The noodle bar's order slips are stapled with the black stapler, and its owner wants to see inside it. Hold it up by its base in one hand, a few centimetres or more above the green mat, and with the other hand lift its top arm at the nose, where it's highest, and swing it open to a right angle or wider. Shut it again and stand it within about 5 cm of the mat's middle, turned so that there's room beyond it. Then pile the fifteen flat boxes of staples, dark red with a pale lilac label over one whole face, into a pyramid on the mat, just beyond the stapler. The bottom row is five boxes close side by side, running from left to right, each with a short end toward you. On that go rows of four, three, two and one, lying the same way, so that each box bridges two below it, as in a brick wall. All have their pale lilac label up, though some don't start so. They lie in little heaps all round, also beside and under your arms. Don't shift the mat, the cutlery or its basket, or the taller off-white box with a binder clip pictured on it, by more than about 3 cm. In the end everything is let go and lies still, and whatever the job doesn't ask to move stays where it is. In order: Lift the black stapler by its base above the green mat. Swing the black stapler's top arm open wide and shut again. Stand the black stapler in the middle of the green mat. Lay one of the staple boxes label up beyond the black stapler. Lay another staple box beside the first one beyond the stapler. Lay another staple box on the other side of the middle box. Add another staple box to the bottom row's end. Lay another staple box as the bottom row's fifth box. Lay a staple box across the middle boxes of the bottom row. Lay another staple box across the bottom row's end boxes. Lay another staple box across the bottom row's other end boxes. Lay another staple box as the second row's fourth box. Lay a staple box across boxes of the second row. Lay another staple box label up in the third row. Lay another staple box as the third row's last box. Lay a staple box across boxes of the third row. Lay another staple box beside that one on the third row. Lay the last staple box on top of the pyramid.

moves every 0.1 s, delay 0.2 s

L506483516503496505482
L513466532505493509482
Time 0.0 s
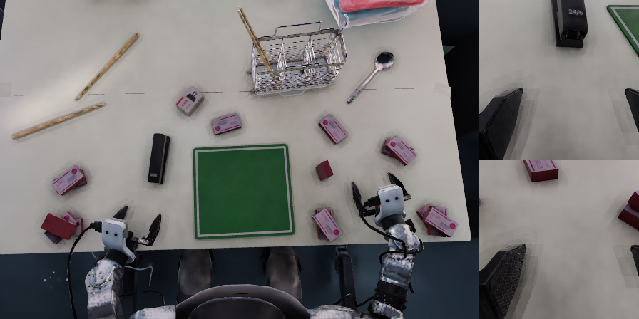C578 R582706281485545588596485525082e570677199 L448704260528547584596482478082e449677181

L520454541507491512490
L522455539505491512500
L514478524501494509500
L508502508497498504500
L502515500496499501500e494495496
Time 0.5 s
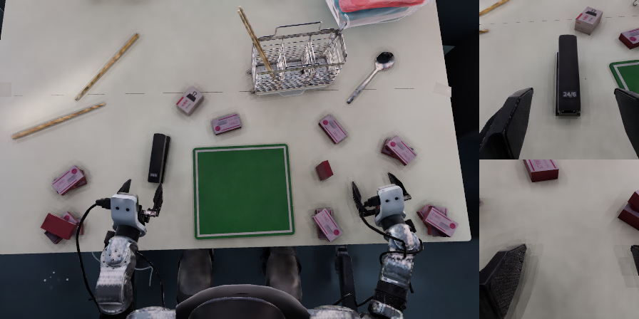C578 R582706281485545588596485525082e570677199 L453687277512539591599498488065e447684194

L501510504e493495496
L501508506
L503507506
L501507505
L500505503
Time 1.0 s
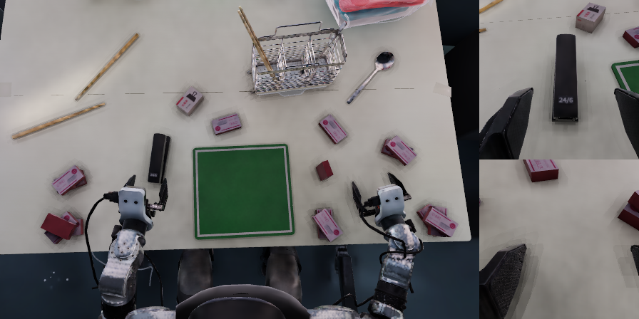C578 R582706281485545588596485525082e570677199 L455691278510542590599499489065e446684197

L500502501
hold
hold
hold
hold
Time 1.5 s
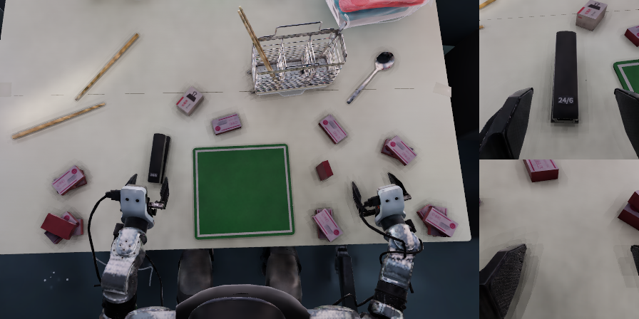C578 R582706281485545588596485525082e570677199 L455692279510543590599499490065e446684197

L500510507
L500521513500501501500
L500529517
L501530518501501501500
L501529518
L501529517501502500500
L501523514
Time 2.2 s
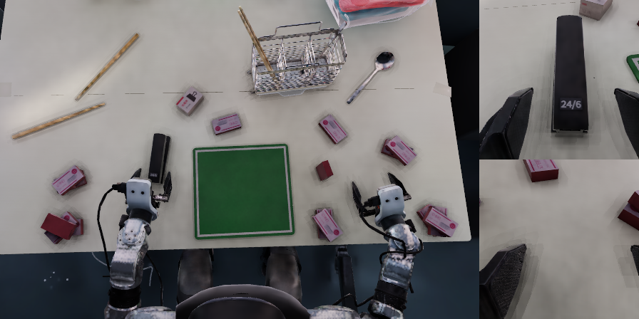C578 R582706281485545588596485525082e570677199 L454702284510543590599500489065e447685199

L500518511
L501509507
L501503504
L501500502
hold
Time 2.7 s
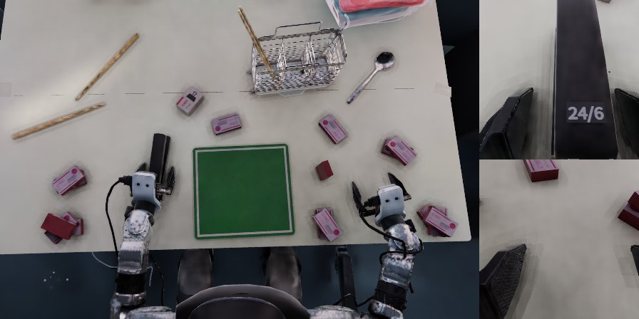C578 R582706281485545588596485525082e570677199 L454710289511542590599500487065e448686202

hold
hold
L500499501500500500460
L500500500500500500460
L500500500500500500465
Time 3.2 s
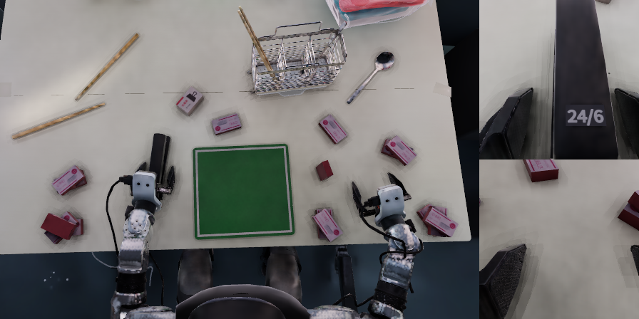C578 R582706281485545588596485525082e570677199 L455710289512542590599500487059e449686203

L500500500500500500484
L500500500500500500484
L500500500500500500484
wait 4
L500490500
L500479500
R488490497500492499484 L509472495502508501490
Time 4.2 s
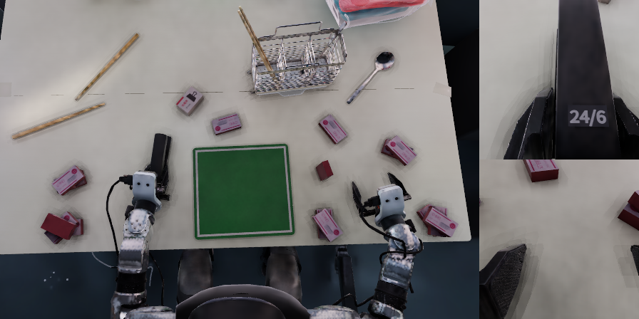C578 R582706281485545588596485525082e570677199 L455710289512542590599500487033e448686203

R475480494500485498483 L519467492506516501490
R466471492500479497490 L526467489507521501490
R464469492500478498500 L529468487506523500490
R464468492500478498500 L529467487506524500490
R464470491499479499500 L528468486506523500490
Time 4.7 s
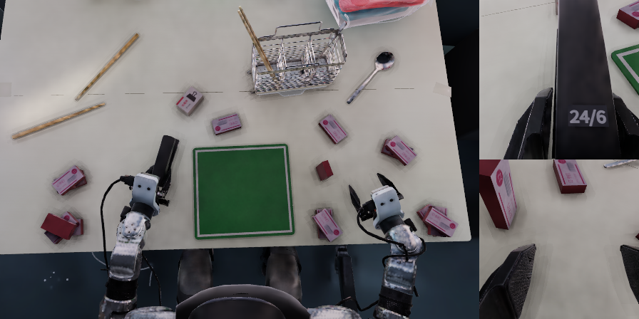C578 R574700278471547584589481541066e572674197 L460701286526542587595503470033e443683201

R464469491499479499500 L527469486506523500490
R464470491499479499500 L528469485506523500490
R465470490499479499500 L527469485506523500490
R465471490499479499500 L528467486506523500490
R466470490500478498500 L527468486506523500490
